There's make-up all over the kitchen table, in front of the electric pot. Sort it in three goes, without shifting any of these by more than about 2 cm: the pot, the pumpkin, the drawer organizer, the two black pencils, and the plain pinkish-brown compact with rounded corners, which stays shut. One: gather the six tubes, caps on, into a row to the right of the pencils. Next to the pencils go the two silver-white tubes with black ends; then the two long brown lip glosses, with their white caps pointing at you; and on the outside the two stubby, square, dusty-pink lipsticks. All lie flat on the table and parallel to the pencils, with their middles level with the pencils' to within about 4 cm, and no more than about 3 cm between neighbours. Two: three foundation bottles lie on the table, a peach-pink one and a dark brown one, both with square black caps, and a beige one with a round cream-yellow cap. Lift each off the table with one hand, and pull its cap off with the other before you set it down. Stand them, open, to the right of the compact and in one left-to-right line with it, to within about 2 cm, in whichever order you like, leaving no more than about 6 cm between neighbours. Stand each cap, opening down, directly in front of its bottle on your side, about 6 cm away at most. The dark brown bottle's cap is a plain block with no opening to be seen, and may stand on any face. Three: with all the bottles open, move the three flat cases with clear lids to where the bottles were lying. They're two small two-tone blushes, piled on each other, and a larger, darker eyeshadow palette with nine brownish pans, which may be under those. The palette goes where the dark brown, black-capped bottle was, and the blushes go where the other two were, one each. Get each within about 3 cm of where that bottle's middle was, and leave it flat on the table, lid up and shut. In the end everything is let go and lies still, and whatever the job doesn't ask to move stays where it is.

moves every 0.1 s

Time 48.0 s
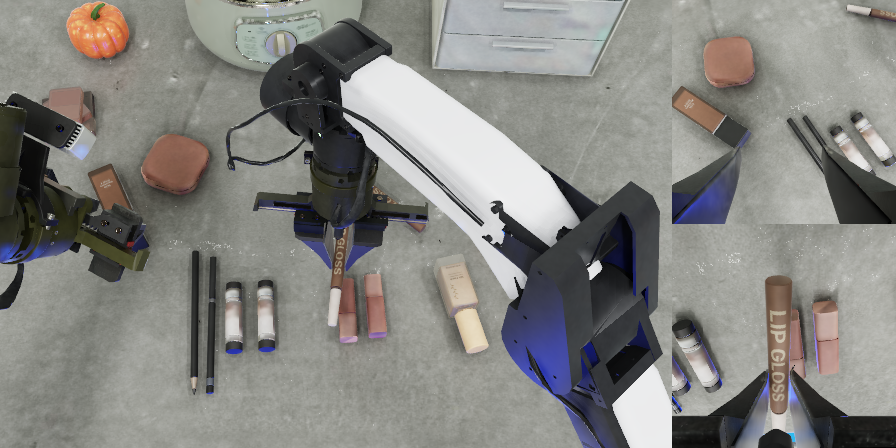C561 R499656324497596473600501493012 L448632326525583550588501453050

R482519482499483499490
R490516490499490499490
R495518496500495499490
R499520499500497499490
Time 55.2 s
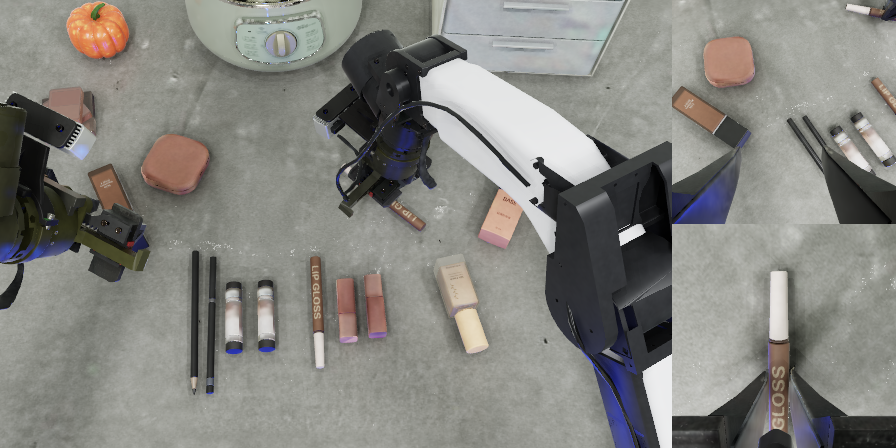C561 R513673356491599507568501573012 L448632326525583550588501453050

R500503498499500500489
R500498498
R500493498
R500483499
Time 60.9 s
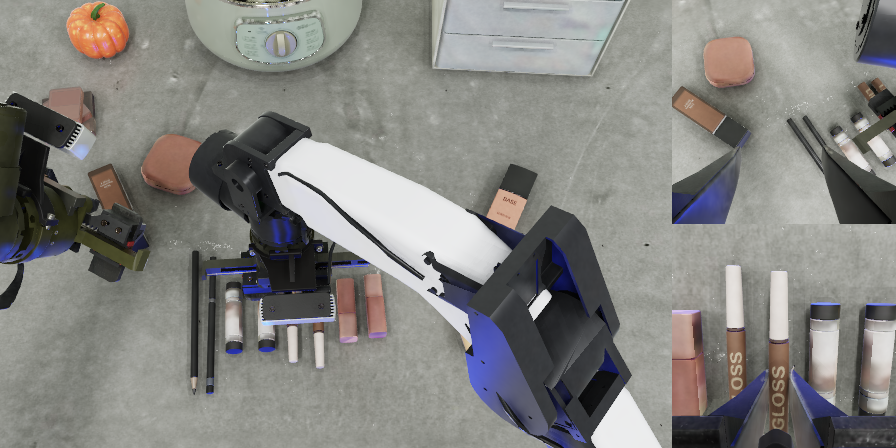C561 R487669318501599488400500493012 L448632326525583550588501453050

R503511498
R503510497
R503510497
R503508498499500498514
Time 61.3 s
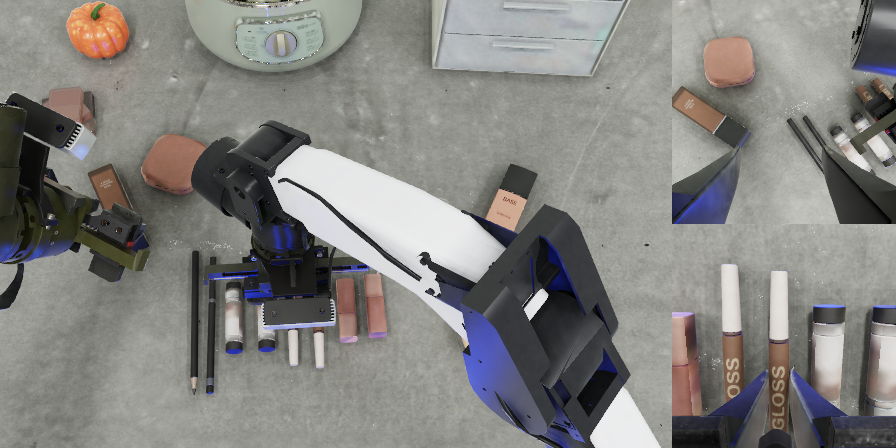C561 R487672318501599488400500493012 L448632326525583550588501453050

R503506498499500498509
R503504498499499498506
R503504498
R503504497
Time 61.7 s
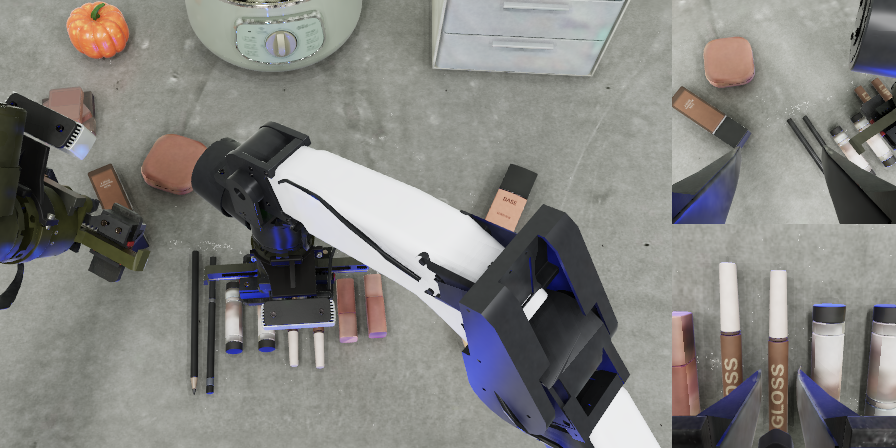C561 R487672318501599488400500493021 L448632326525583550588501453050

R503504497
R503503497
R503502498
R502501499
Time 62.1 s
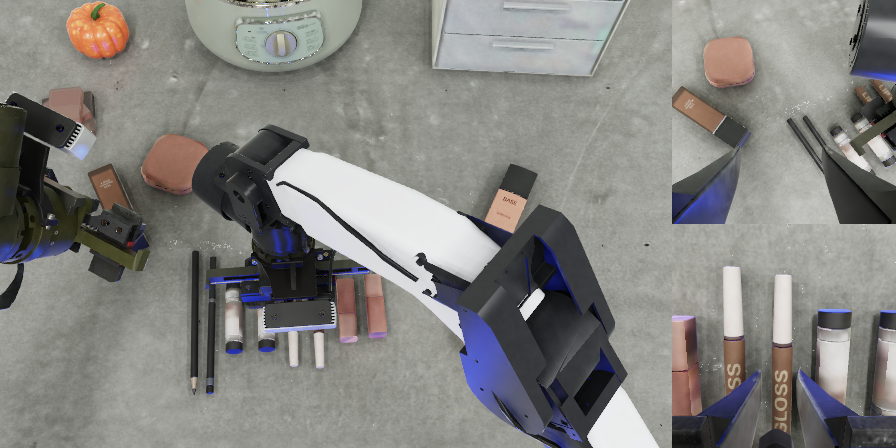C561 R487673318502599488400502493021 L448632326525583550588501453050

hold
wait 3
R500494500
R500488500
R505478500 L508496500500501499500
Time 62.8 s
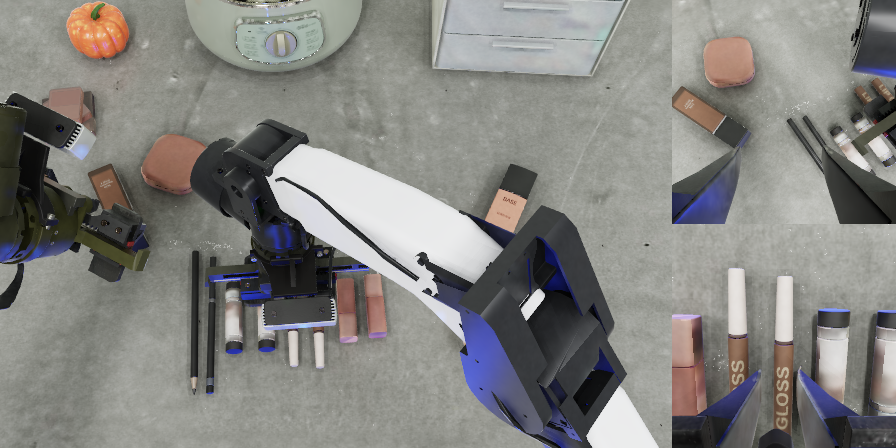C561 R488671318503599487400502492021 L448632326525583550588501453050

R509471500 L516492500
R520472501504499503512 L524488499502503498500
R530478502507498504512 L527487499503505498500
R533484505510496505518 L530486500504506497500
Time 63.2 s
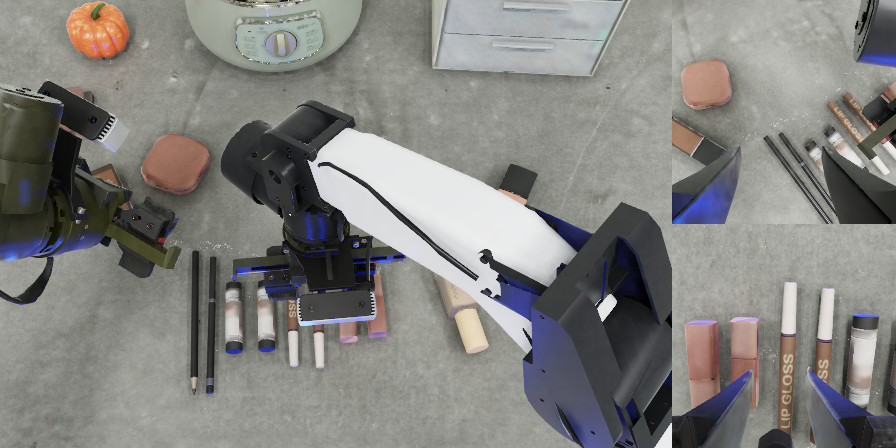C561 R498662317502600491400501491035 L458627325531580550585500447050

R531488506511495505512 L530486501504506497500
R531490506511495505517 L530486501504505497500
R532491507512496504512 L530485501504505496500
R532491507512496503509 L531486502505506496500
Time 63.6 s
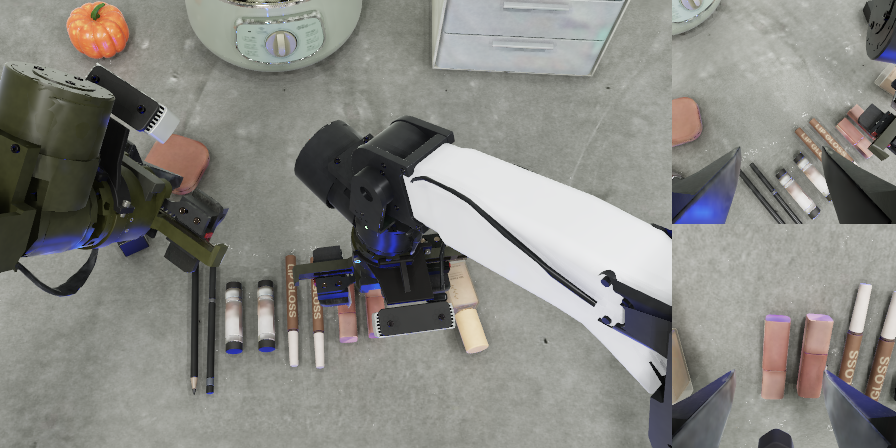C561 R512660317499600503401499485055 L471621326540576551579499439050

R532491506512495503500 L532486503505506497500
R532493506512495502500 L531488504504505497500
R529494507511496501500 L527490504503503498500
R519494506509497501500 L519494503502501499500
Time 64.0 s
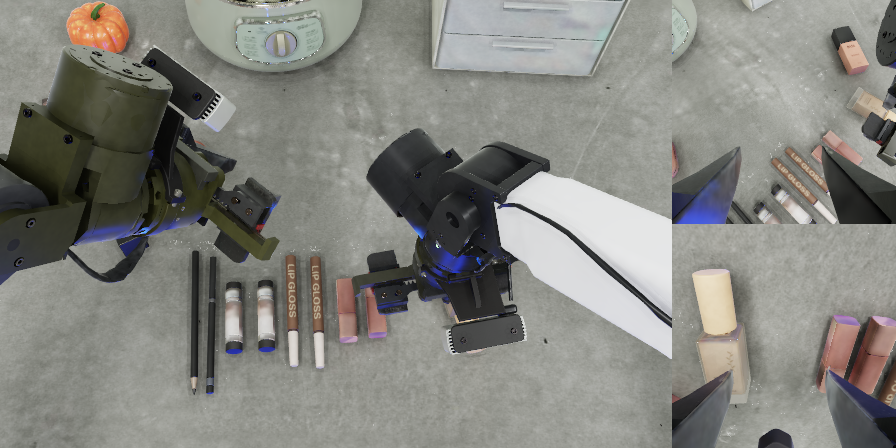C561 R524658318498599514402500481057 L482617326546572551575500434050

R515495506507498501500 L511498503
R514497505506499501500 L507500504
R514498505505499501500 L505501504
R510497505504499501500 L505501504
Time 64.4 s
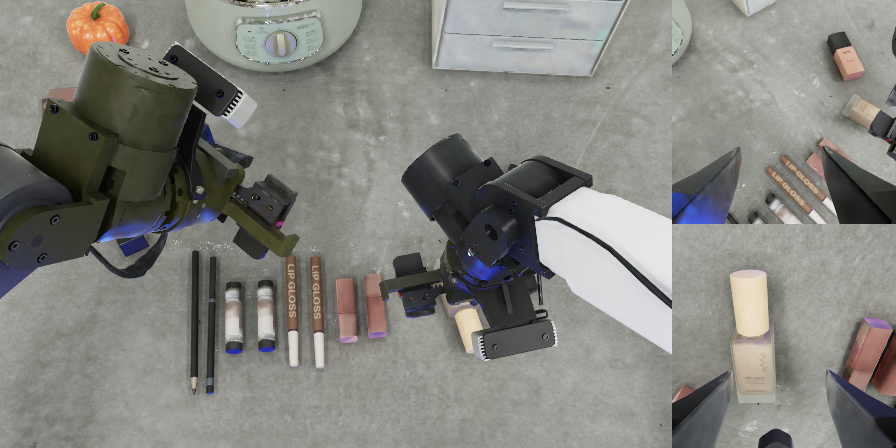C561 R530659318497598518402501479057 L485617327546572552575500433050

R508496505504499501500 L504500503
R506496504503500501500 L503500503
R505498504503500501500 L501500502
R505500504 L500500502
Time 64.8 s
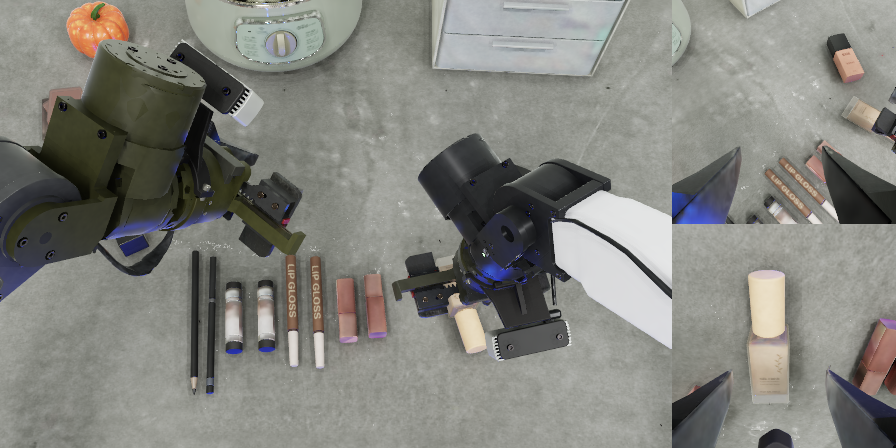C561 R533659319497598519402501479057 L486617328546572552575500434050

R505501504
R503499505
R500498504
R499496503
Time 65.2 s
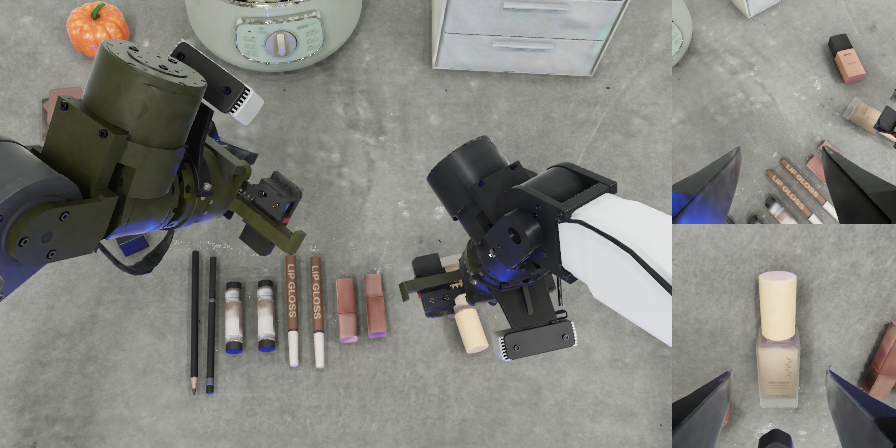C561 R534660319497598519402501479057 L486617328546572552575500434050

R499496503
R499496503
R499496503
R499497502
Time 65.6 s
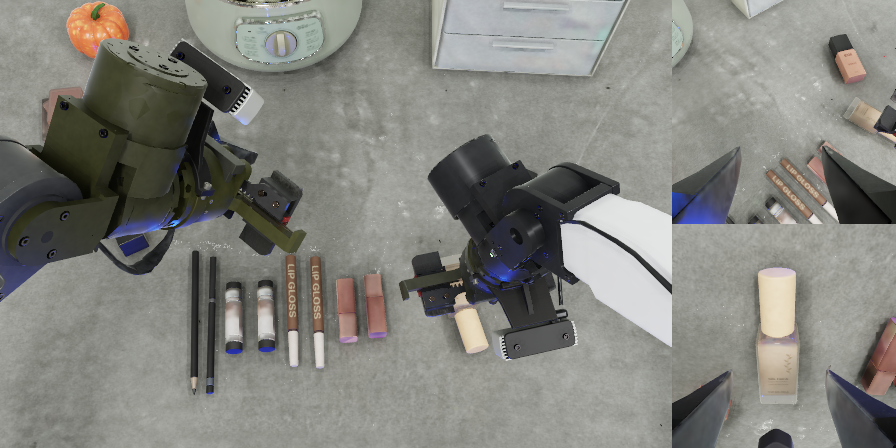C561 R534660319497598520402501478057 L486617328546572552575500434050

hold
hold
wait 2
R500507501
R500514503
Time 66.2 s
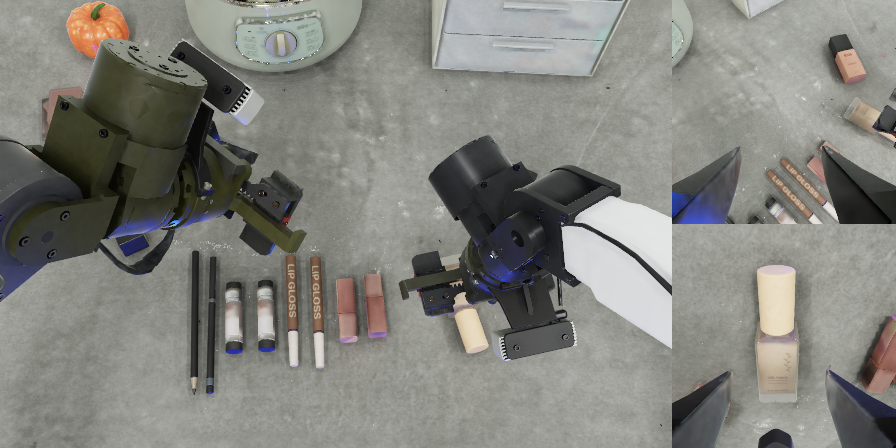C561 R534661320496598521402501479057 L486617328546572552575500434050

R500521505500499500500
R499524506
R498521506
R498516505
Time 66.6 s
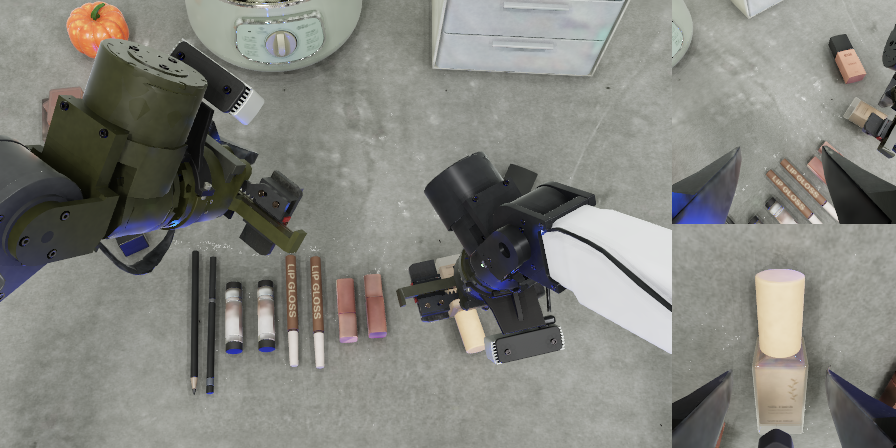C561 R534669322496598521402501478057 L486617328546572552575500434050

R499511503500499500500
R499509502
R499505501500499500460
R499503500500499500460
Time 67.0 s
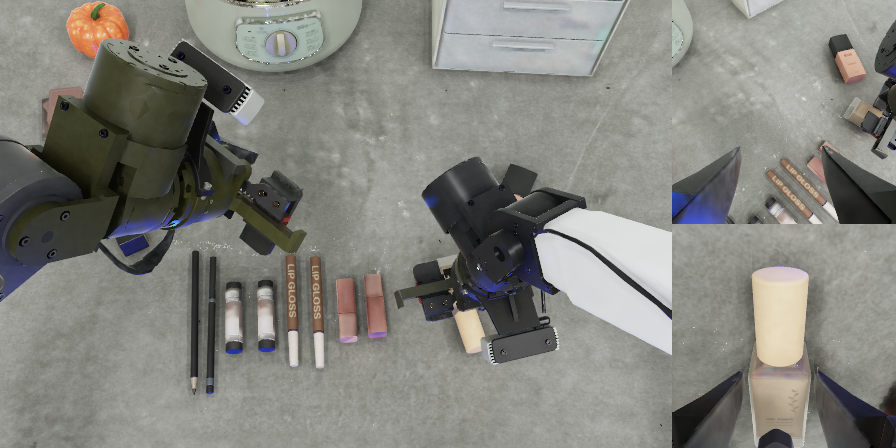C561 R534671322496598521403501477043 L486617328546572552575500434050

R500501500500499500460
R500501499499500500469
R500501499499500500469
R500501499499500500469
R500497500
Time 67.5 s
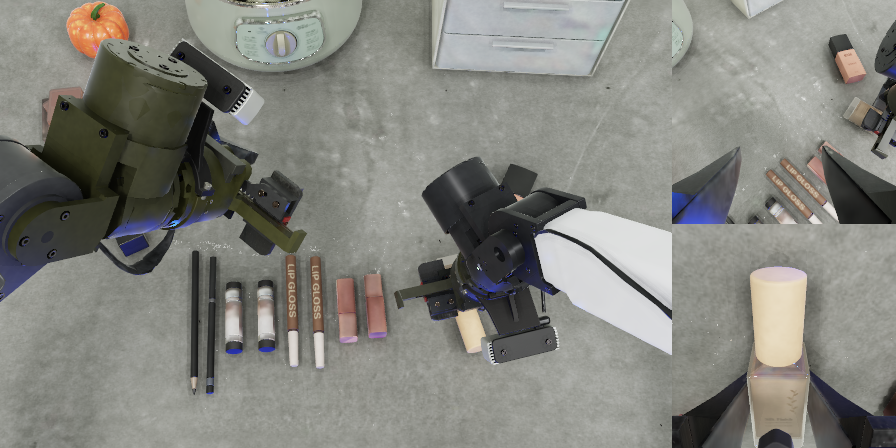C561 R534671322496598521403501477032 L486617328546572552575500434050

R500492500
R500482500
R499474501
R499481501
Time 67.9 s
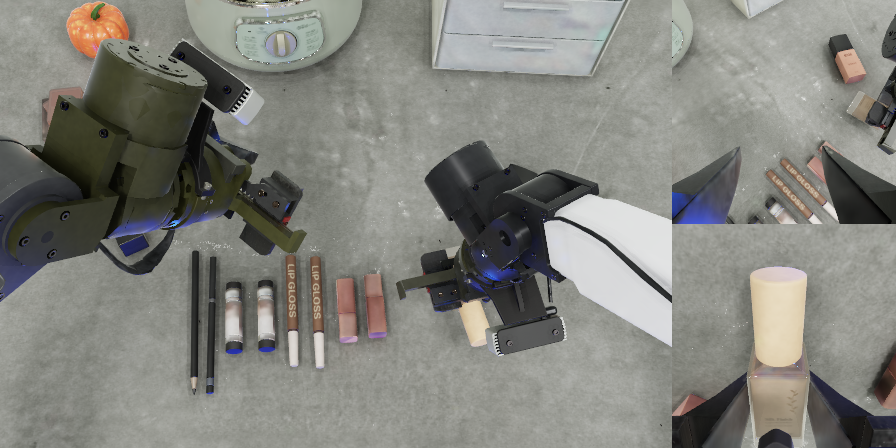C561 R534666323496598521403501477032 L486617328546572552575500434050

R500493499
hold
hold
R499498500
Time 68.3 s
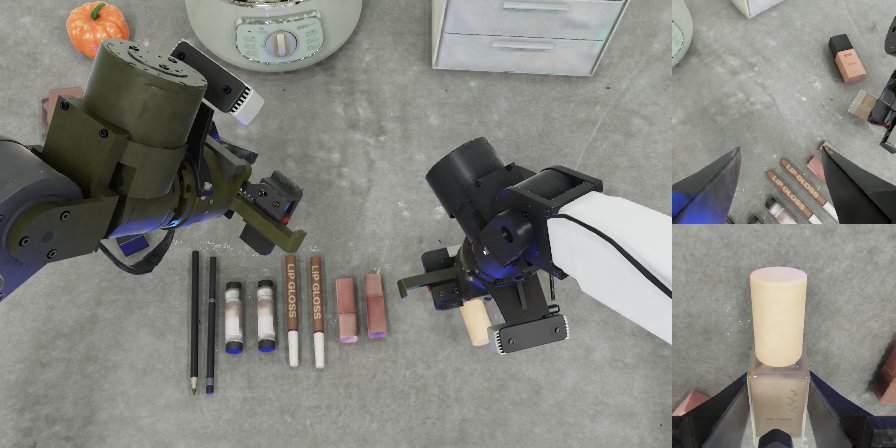C561 R534665322496598520403501477032 L486617328546572552575500434050

R499498500
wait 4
R492495502499503502490
R484490504497505505490
R481489504493510508490
R484492501489513510490
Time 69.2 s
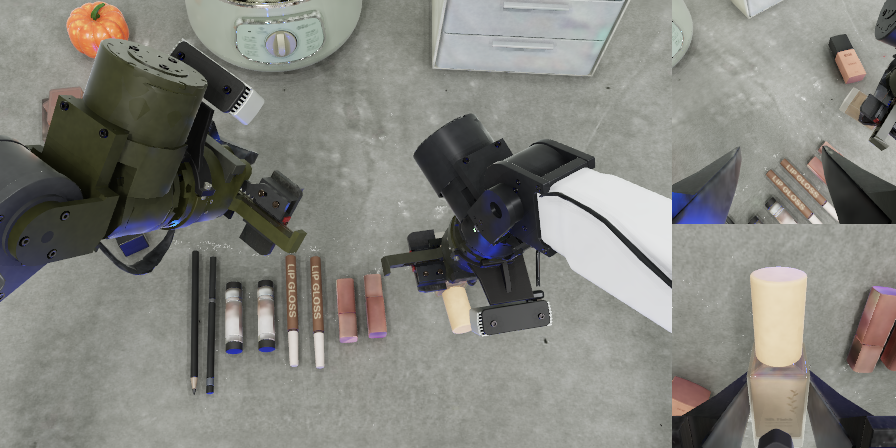C561 R528660324490598517402493484032 L486617328546572552575500434050

R487494499487515512490
R488495499487516512490
R488495500487516512490
R487495500487515512490
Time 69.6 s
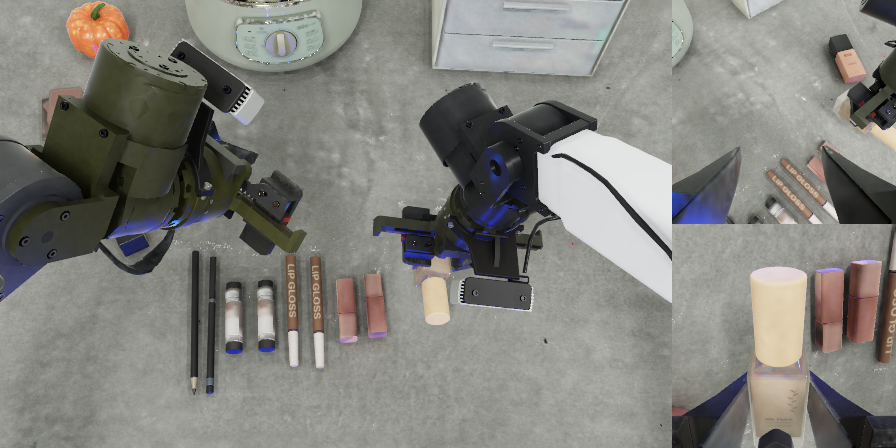C561 R524657325478597505403478505032 L486617328546572552575500434050

R488495500487515513490
R487495499487515513490
R487494499486516513490
R486493500486516513490
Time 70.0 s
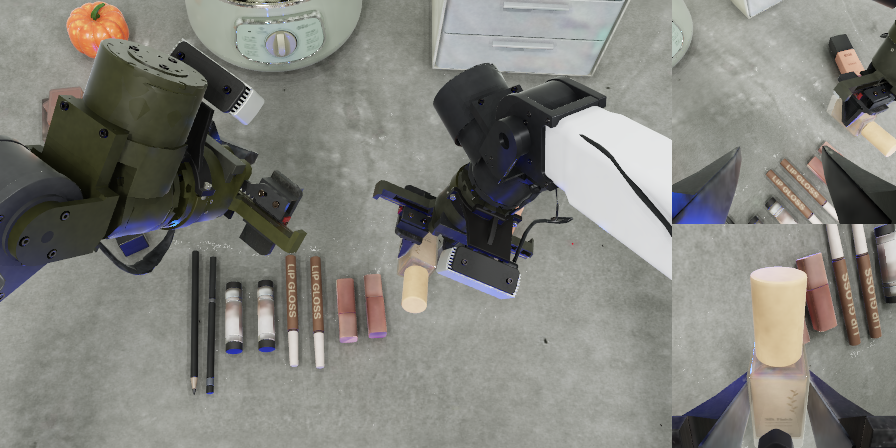C561 R520655326463593496410466527032 L486617328546572552575500434050

R486493500486516513490
R485493500487515514490
R485493501487515514490
R485493502487515514490
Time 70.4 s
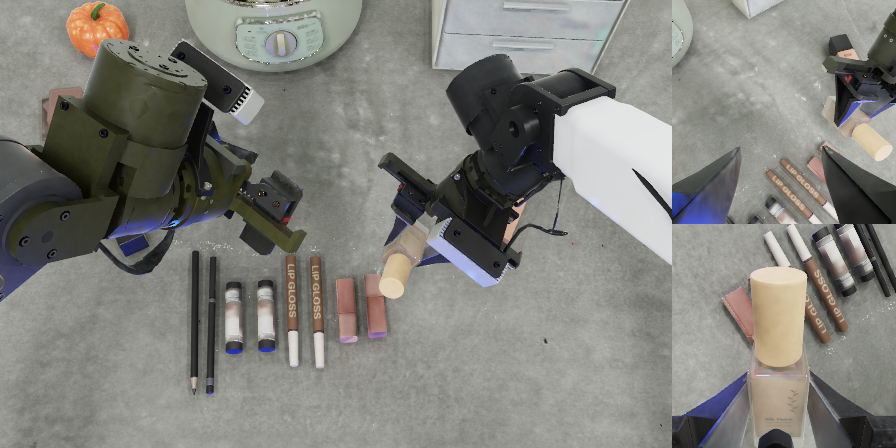C561 R516652326449585491423459549032 L486617328546572552575500434050

R485493502487516514490
R485492502487516514490
R485491502487515514490
R485489503487515515490
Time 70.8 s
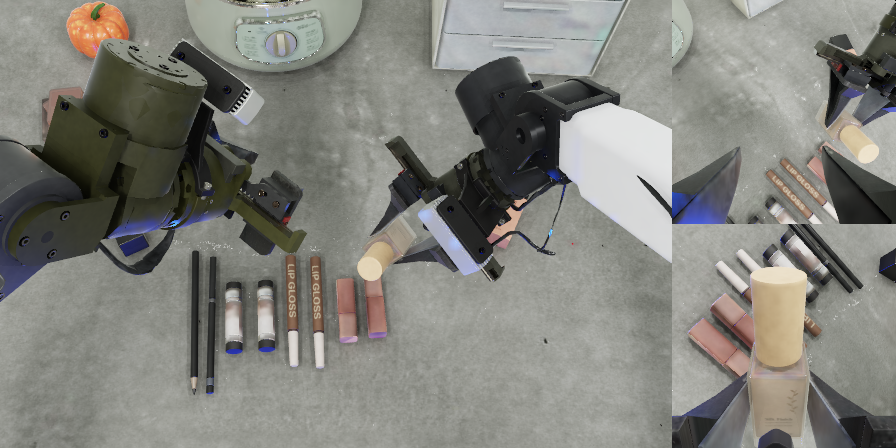C561 R511650327435576490441458569032 L486617328546572552575500434050

R485489503487515515490
R484488503487516515490
R484487504488515516490
R485486505488515516490
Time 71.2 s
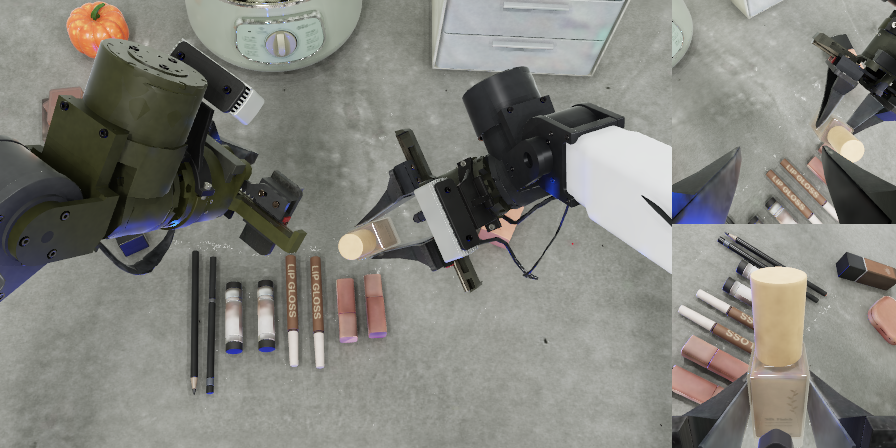C561 R507648328423564494463463585032 L486617328546572552575500434050

R485486505488515516490
R485486505488515515490
R485485505489515515490
R485485505489514516490
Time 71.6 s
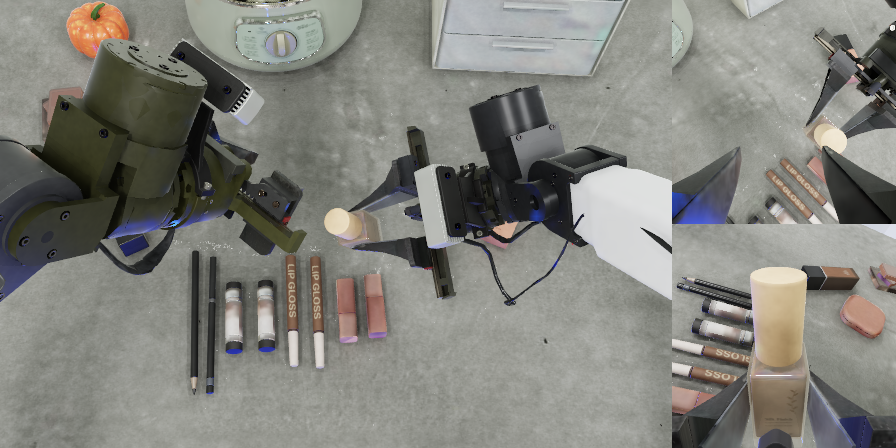C561 R503646329414551503487472595032 L486617328546572552575500434050

R485484505489514516490
R485484505489514516490
R485483506489514515490
R486484507490515515490
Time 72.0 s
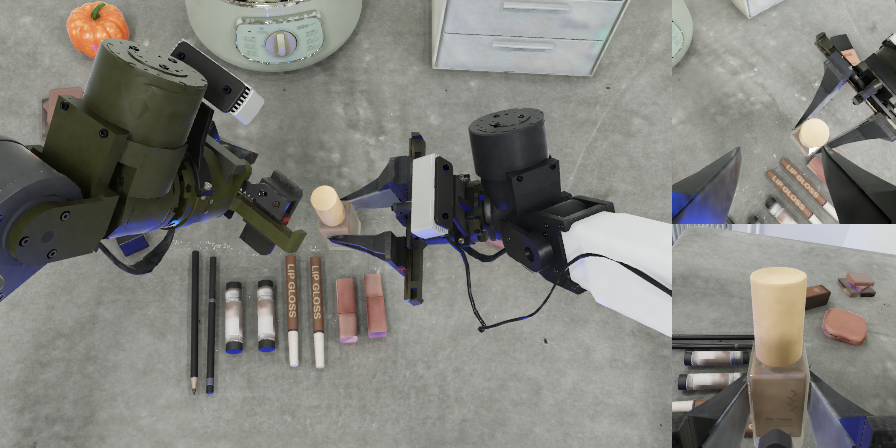C561 R498643330408537513509487599032 L486617328546572552575500434050

R485483508490515514490
R483481509490515515490
R483480509493512512490
R484483509496508508490
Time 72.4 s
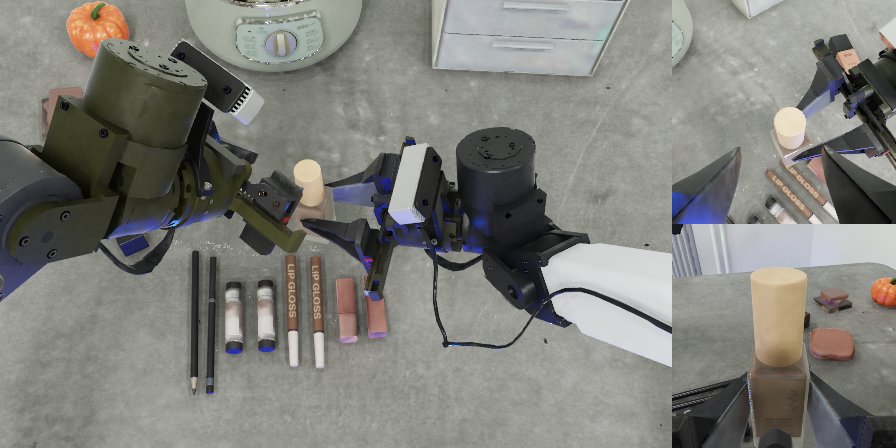C561 R493638332407528523525501597032 L486617328546572552575500434050

R490489506499505504490
R496493504501502503490
R499496503
R499496502
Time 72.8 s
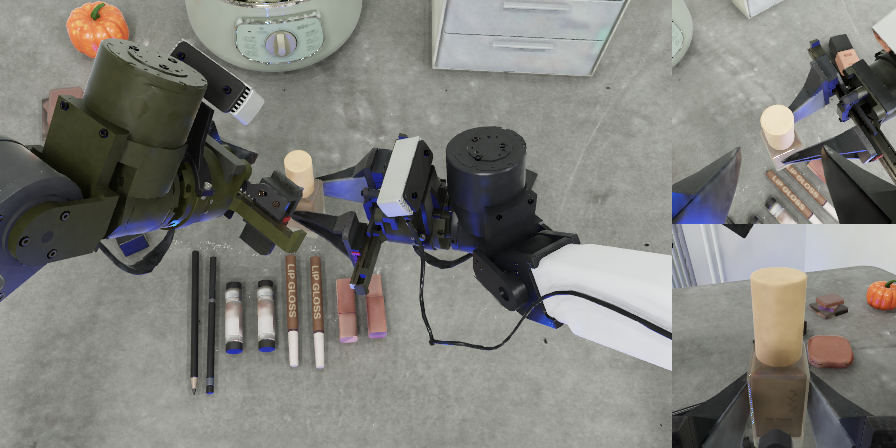C561 R490636333407526526528504596032 L486617328546572552575500434050

R499496502
R499496502
R499497501
R499498501
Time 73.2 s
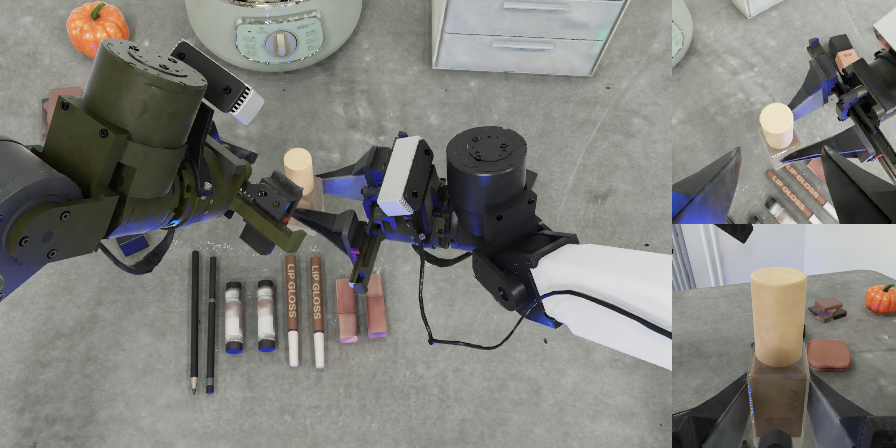C561 R490636333407524527528503596032 L486617328546572552575500434050

hold
hold
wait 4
L503504504501503502500
L505509509501505504500
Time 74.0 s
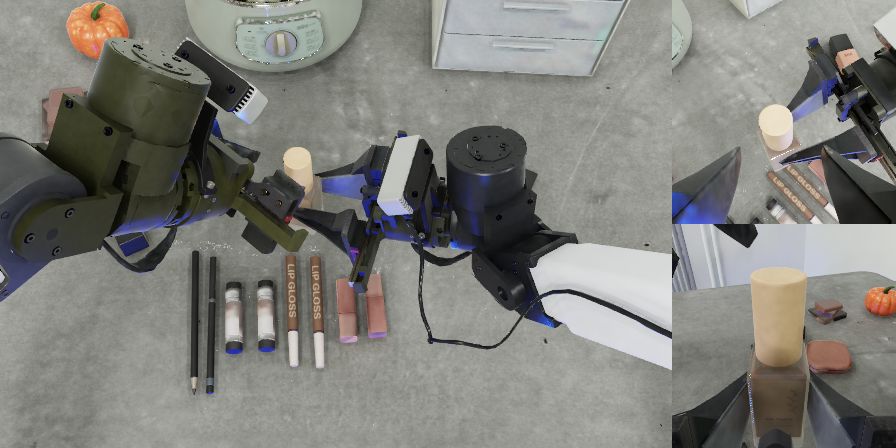C561 R490636333407524526528503596032 L486618329545572552574502433050

L507514512501505505500
L509515512502505504500
L508512510502503502500
L507509508
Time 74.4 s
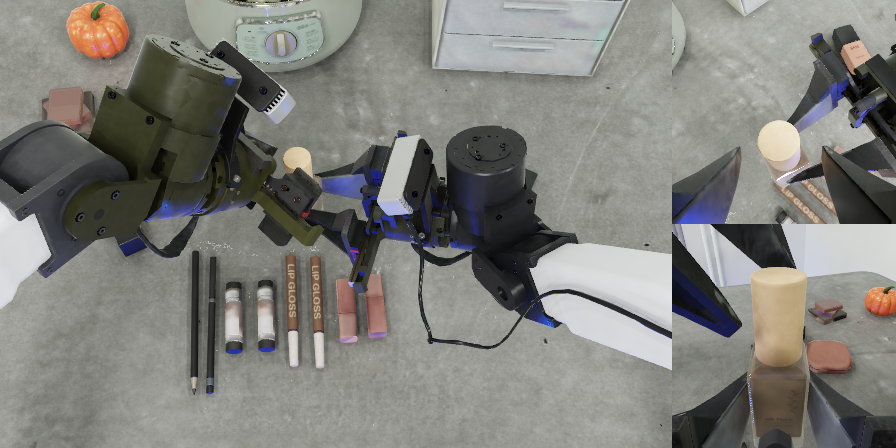C561 R490636333407524526528503596032 L489623333545573551571505430050

L505508505
L504508503
L502506501499501501460
L500505500499501501460
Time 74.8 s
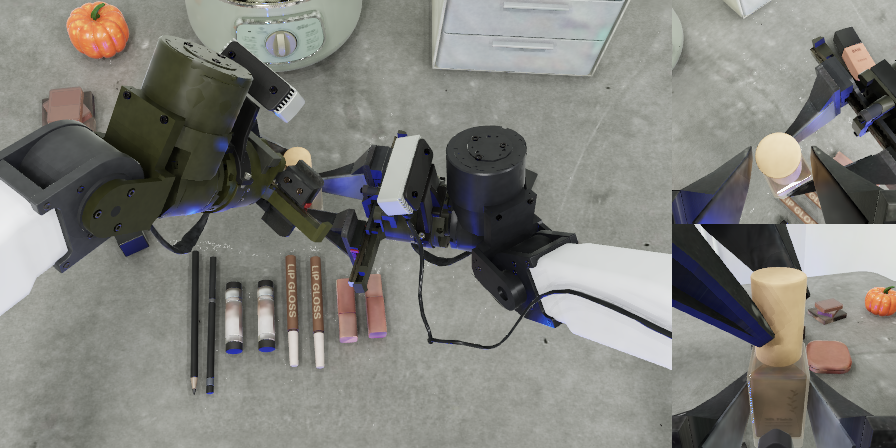C561 R490636333407524526528503596032 L491624335545573551571506430036

L500503499499501501464
L499502499500501501476
L499502499500501501476
L499502499500501501476
L499502499
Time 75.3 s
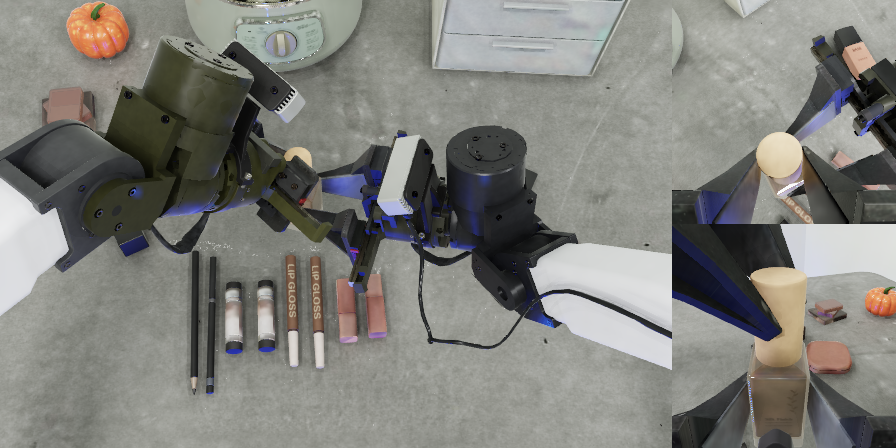C561 R490635333407524526528502596032 L491624335545573551571506430025

L499502499
R500504500499500498490 L500497499501501500490
R500507500 L500492499502500498490
R500513500498501496490 L501484499503500496490
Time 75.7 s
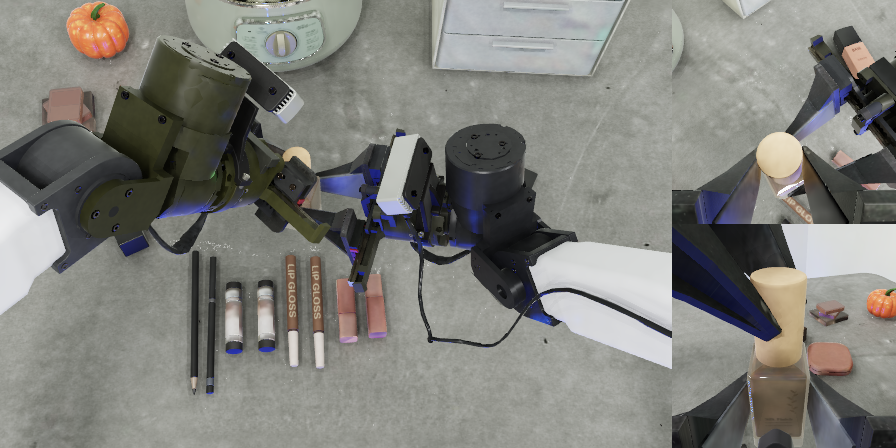C561 R490635333406524525526502596032 L490624335545573551571506430025

R501520501497501494490 L503475500505501494490
R502527501496502492490 L505468501507501493490
R503532501494503491490 L507464501508501491490
R505535501492504490490 L509462502508502490490
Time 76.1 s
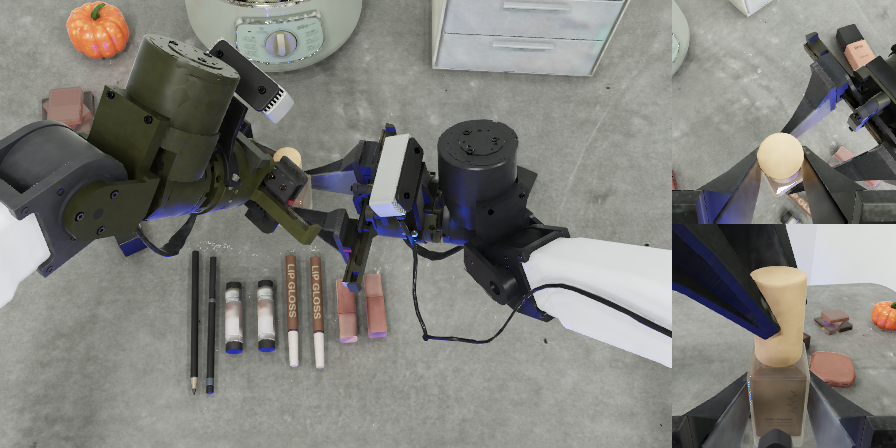C561 R487634333405522523523497597032 L488622334544573552571507430024

R507539502491505490490 L512458503509502490490
R509543502490506490490 L514457503508502490490
R510545502489507490490 L515455504509503489490
R511548503488508489490 L516454505509503488490
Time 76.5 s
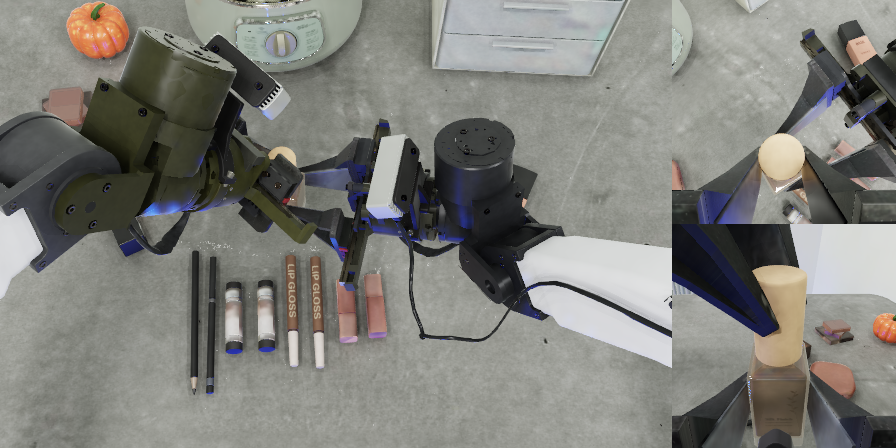C561 R486633333404520522521493598032 L487621333542575551571508430024

R512549503487508488490 L517454505510503487490
R512550503486508488490 L518452506510502487490
R513552503486508488490 L518449506510502486490
R513555503486509487490 L519448506510503486490
